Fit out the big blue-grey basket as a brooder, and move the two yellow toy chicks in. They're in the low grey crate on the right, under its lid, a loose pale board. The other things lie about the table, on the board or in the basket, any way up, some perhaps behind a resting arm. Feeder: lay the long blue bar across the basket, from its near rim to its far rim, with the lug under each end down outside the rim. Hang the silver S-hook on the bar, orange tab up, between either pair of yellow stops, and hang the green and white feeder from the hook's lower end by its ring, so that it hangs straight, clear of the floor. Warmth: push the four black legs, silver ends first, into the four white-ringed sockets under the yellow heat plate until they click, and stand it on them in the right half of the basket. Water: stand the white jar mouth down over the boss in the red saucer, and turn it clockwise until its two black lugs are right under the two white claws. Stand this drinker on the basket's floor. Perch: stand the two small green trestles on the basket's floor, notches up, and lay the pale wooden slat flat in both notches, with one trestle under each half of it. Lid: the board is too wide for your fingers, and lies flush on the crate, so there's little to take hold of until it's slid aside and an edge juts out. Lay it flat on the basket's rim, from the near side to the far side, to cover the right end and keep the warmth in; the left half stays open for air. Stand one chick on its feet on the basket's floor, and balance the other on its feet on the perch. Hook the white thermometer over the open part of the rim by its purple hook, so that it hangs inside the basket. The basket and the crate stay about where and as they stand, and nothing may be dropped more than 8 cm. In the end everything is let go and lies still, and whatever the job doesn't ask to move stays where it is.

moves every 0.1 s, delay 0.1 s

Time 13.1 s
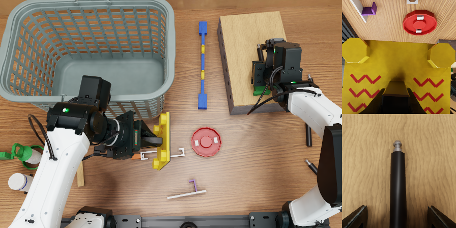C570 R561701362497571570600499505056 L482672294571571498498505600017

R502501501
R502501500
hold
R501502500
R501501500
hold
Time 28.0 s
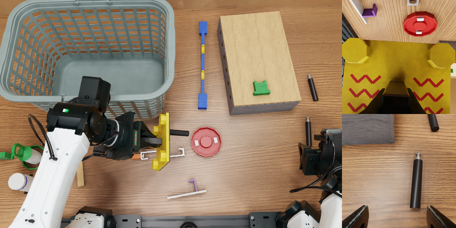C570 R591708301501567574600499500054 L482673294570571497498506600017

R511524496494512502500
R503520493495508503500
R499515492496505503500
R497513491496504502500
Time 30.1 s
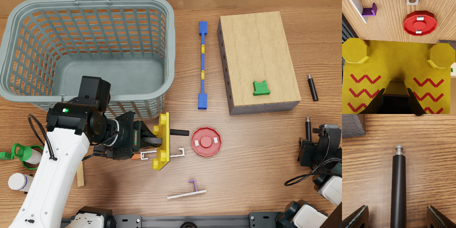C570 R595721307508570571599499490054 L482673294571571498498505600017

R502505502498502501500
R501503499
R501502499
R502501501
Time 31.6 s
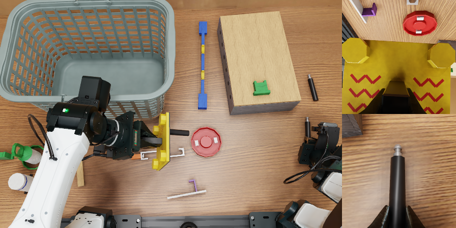C570 R595723308508571570599500489014 L482673294571571498498505600017

R501501499499500499486
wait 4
R503491503501500499490
R505481506502500498490
R501470502503499499490
R498459499505498499490
R486455496507493500490
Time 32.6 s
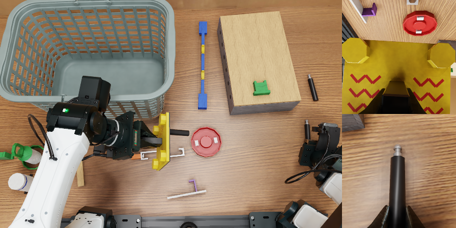C570 R594721305506575566599502488014 L482673294571571498498505600017

R475456493508489502490
R456463495508478504490
R444468500509470504490
R434469507512461503490
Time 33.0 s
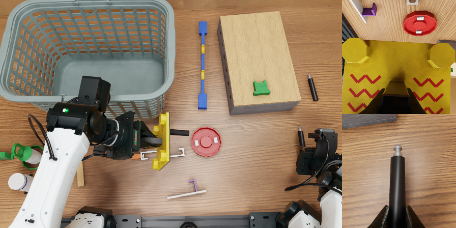C570 R584713298495578563600507499014 L482673294571571498498505600017

R428469509513455503490
R425470506514453503490
R424471502514452504490
R425472495514452506490
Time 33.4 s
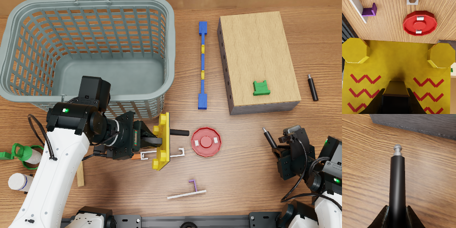C570 R562708297465574557590509544014 L482673294571571498498505600017

R426472489513453507490
R426469485515454509490
R426467483515455512490
R427462483514458515490
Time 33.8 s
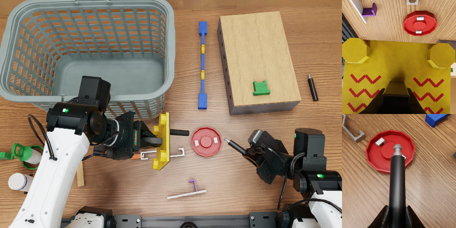C570 R539703292437568538556505583014 L482673294571571498498505600017

R427459481511460516490
R432461479508465516490
R436464479507470515490
R447472482503480512490
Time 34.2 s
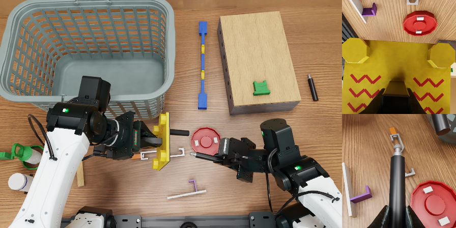C570 R517696287420558514516498599014 L482673294571571498498505600017

R456478486499488509490
R470483491497495506490
R479486496496499504490
R487487500497500504490
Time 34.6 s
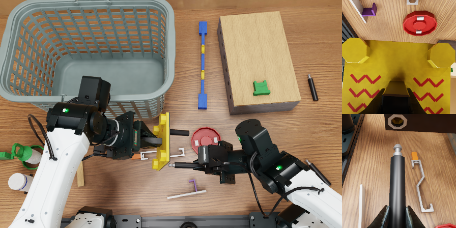C570 R505693282416554502501498600014 L482673294571571498498505600017

R491487501499500504490
R492486501500500504490
R492485501501499505490
R492485501501499505490
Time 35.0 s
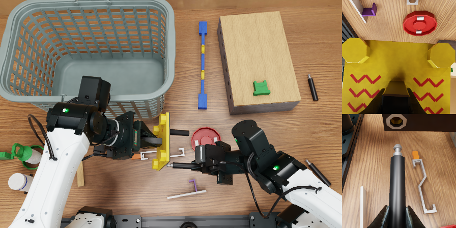C570 R504694282416555503503499600014 L482673294571571498498505600017

R493485501501498505490
R494488499500498504490
R496491498500498504490
R497494497499499503490
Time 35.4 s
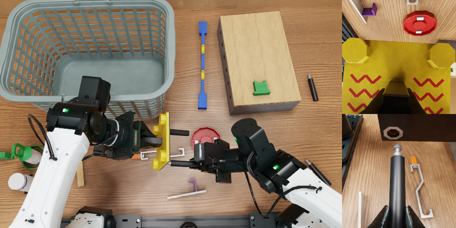C570 R503691283415552503503498600014 L482673294571571498498505600017

R499497498
R500498498
hold
hold
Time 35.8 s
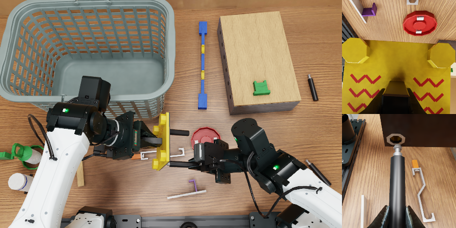C570 R502690282414551502502499600014 L482673294571571498498505600017

hold
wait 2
R498501500501500500490
R495500500
R493501499
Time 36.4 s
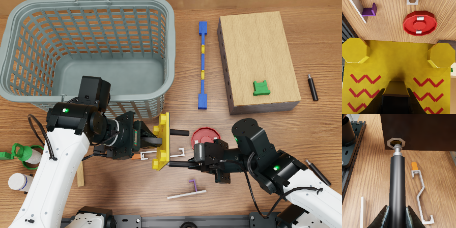C570 R502689282413549502501498600014 L482672294571571498498505600017

R495503500
R497503501
R498503501
R499503502
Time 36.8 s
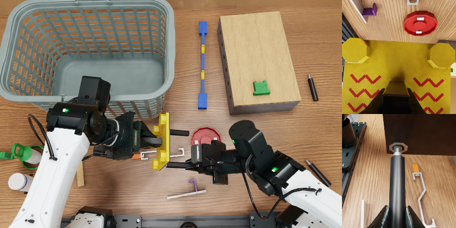C570 R500689282413550502501498600014 L482673294571571497498506600017

R499503502
R499503501
R500502501
R500502501
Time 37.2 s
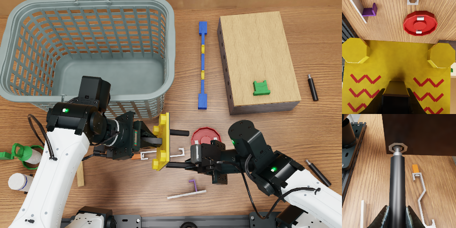C570 R500689282413550502501498600014 L482673294571571497498506600017

R500501501
R501501501
R500500502
hold
R497499501
R495498501
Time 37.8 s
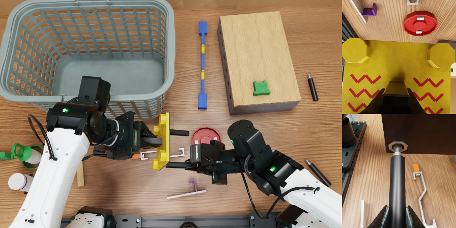C570 R500689282413550502501498600014 L482673294570571497498506600017

R495498501
R494498501
R493498501
R494499501
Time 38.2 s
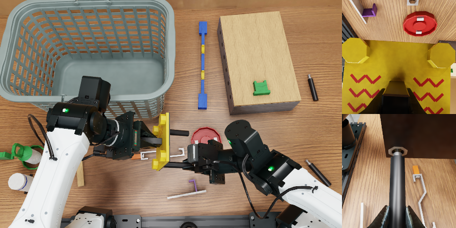C570 R498689282414550502501498600014 L481673294570571498498505600017

R492497501
R491496501 L502498500
R492496501501499501490 L503498499
R492495501 L503497499
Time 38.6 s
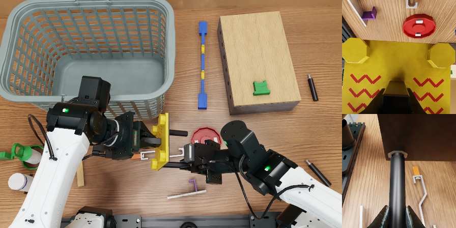C570 R496689282414551502502499600014 L481673294569572498498505600017

R491496500 L502498499
R491495500501499502490 L502498499
R493494500 L503497499
R495493500 L505496499499500496490
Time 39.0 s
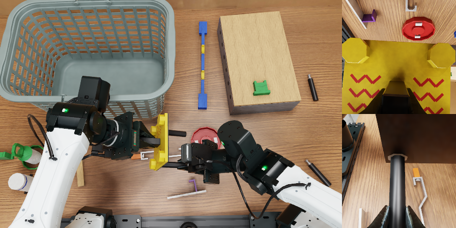C570 R495689282414551502502499600014 L480674294568573498498505600017

R495493500 L505496499499500496490
R495493500501499503490 L505496498499500496490
R495493500501499503490 L505496498499500496490
R495493500 L505496498499500496490
R495493500 L505496498499500496490
R495493500 L506496498499500496490
R495493500501499502531 L506496498499500496490
R495493500501499502531 L505496498499500496490
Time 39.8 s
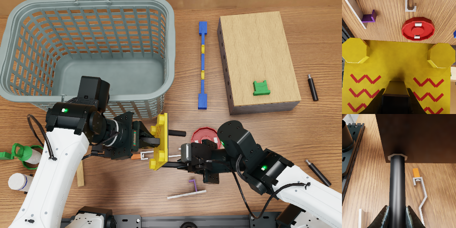C570 R495689282414551502502499600022 L481673294569573498498505600017

R496494500501499502522 L504497498
hold
R501502498 L498503500500500503490
R501502498 L497504500501500503490
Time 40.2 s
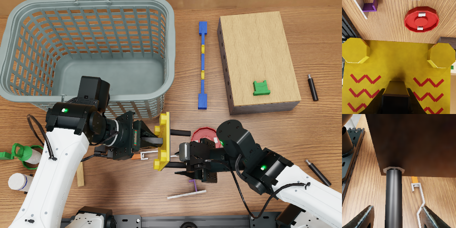C570 R494687283413549502501497600044 L482672294573569497498506600017

R509504497 L497503500501500503490
R518506495499499499500 L497503501501500503490
R533507495498500497500 L497503500501500503490
R544508496499501497500 L498502500
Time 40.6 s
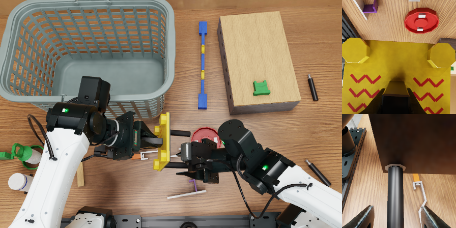C570 R497687282414551502502500600044 L482672294571570497498506600017

R553512499498505495500
R558516500497508493500
R561521506496513489500
R561523512497516485500
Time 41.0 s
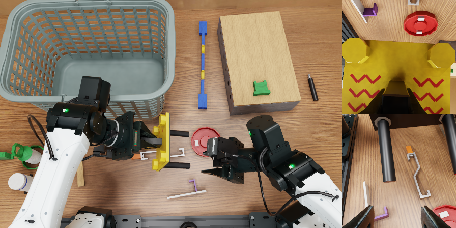C570 R514690284419558507514508599044 L482672294570571497498506600017

R562527512495516481500
R565527513494517478500
R568523512495516476511
R571520510495514475511
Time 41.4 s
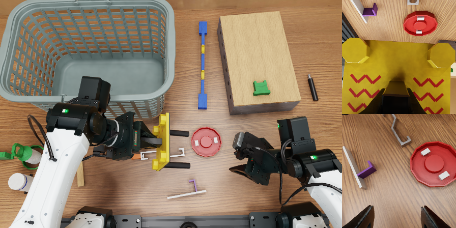C570 R534698286434574514539518590046 L482672294570571498498505600017

R574517504494512475506
R575516500492510475500
R576514493490508476500
R576513487489507476500
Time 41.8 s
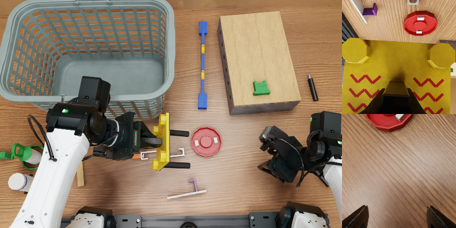C570 R557703287456588515561517578054 L482672294570571498498505600017

R576511481489506477500
R576510477488506477500
R575508476489505478500
R574507476489505478500
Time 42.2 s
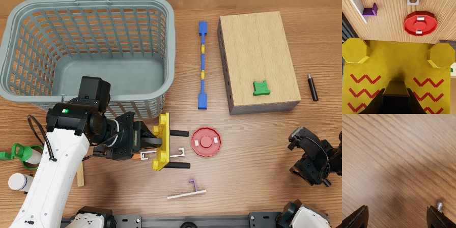C570 R581706284477597509575511566054 L482672294570571498498505600017

R560511478491503481500
R546515479491502485500
R526516483493500491500
R513517486494499495500
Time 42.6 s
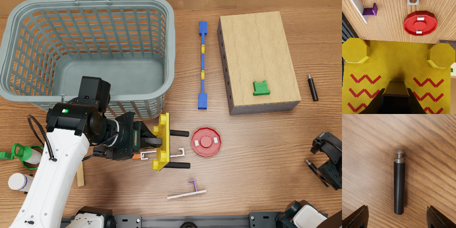C570 R601709280498600505581499559054 L482672294570571498498505600017

R502513486495498499500
R496512484494499501500
R495510485494499502500
R495509486495499502500
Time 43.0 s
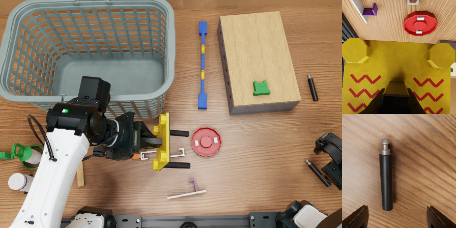C570 R603711280500600504580497559054 L482672294570571498498505600017

R495509486495499502500
R495508487496499501500
R496506489496499501500
R498503493
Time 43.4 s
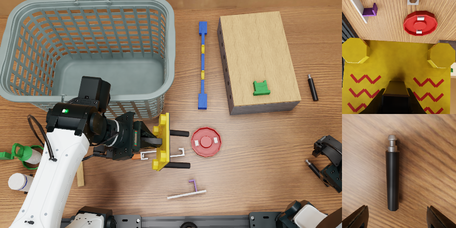C570 R602712278499600501580500560054 L482672294570571498498505600017

R500501497
R499501498
R499501499
hold
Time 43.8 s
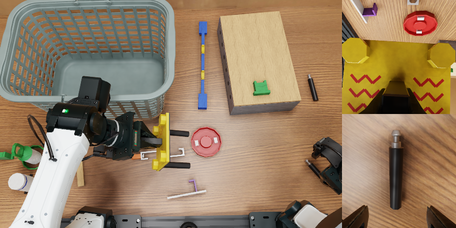C570 R602713277499600500580500560054 L482672294570571498498505600017

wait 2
R500506500500502500500
R500512500500503500500
R500521500500503500500
R500525500500503500500
R499522499
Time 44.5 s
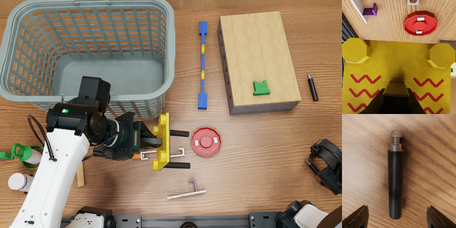C570 R602718277500600500580500560054 L482672294570571497498506600017

R498517499500502501500
R500508500
R500503501
R501500502
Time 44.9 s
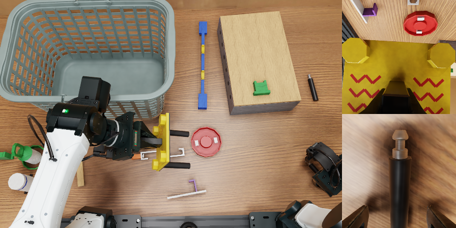C570 R601723276499600499580501560054 L482672294570571497498506600017

R501500502
R501500502
R501500502
R501500502
hold
R501500502501501500460
R501500502501501500460
R500500501500501500465
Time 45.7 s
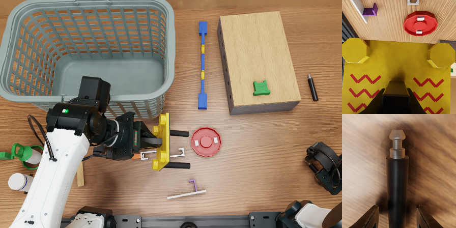C570 R602723276499600500580501559016 L482672294570571497498506600017

R500500501500500500484
R500500501500500500486
R499500501500500500486
R500500501500500500486
hold
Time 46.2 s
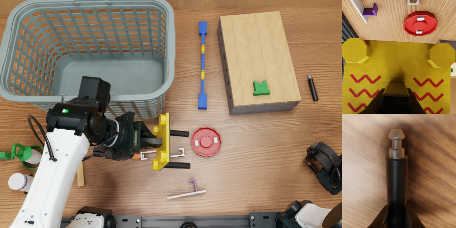C570 R602723276499600500581501559014 L482672294570571497498506600017

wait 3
R503491503501500499490
R506481506502500498490
R512472512502502498490
R520464520502504497490
R535467533503512496490
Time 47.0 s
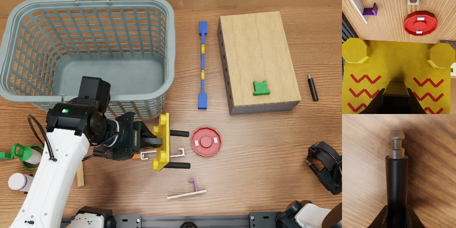C570 R602718277497600498582504557014 L482672294570571497498506600017

R543476541502519496490
R543494540502522497490
R537506536503522497490
R522517522502516499490
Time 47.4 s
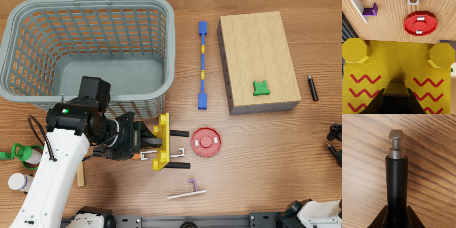C570 R614715288498600499590502543014 L482672294570571497498506600017

R511522511501510500490
R504517504501505500490
R501513502
R498507498
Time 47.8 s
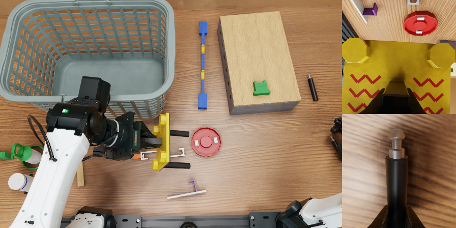C570 R618722292500600500594500533014 L482672294570571497498506600017

R497504498
R497502499
R497502499
R497502498
R497502499
R497502499
R497502499
R497502498499500501529
R497502499499500501529
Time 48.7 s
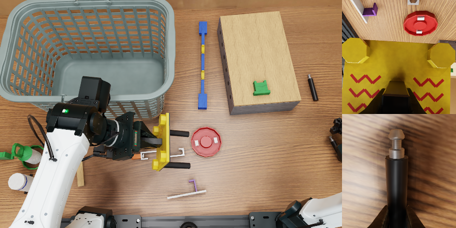C570 R618723292500600500594500533021 L482672294570571497498506600017

R497502498499500501521
R498502498
R498502498
R498502498
R501492501501500499500
R504482504502500498500
R505472501504499500500
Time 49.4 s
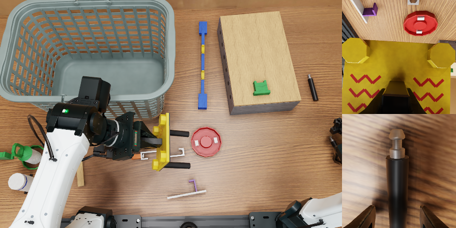C570 R618723292499600500595501533042 L482672294570571497498506600017

R508461501507498500500
R513461499517496503500
R514465495526494507500
R508476491534493513513
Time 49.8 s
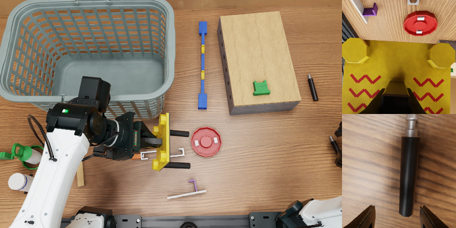C570 R617717287492600504595507530042 L482672294570571497498506600017

R503484493540491516513
R502486498545493513507
R502489502547495509500
R503492509541498502500
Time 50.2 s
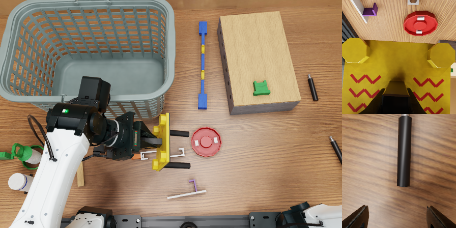C570 R620715281476589538594512531054 L482672294570571497498506600017

R504494515535500497500
R503496518524499496500
R500498517515499498500
R500496512509499498500
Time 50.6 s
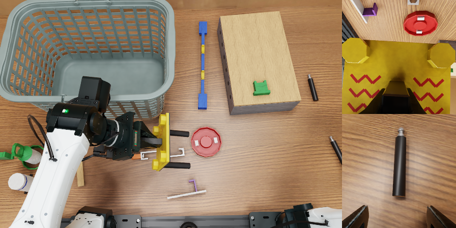C570 R620717283476574562595504532054 L482672294570571497498506600017

R500495508506499498500
R500494505505499499500
R500495505504499498500
R501495504503499498500
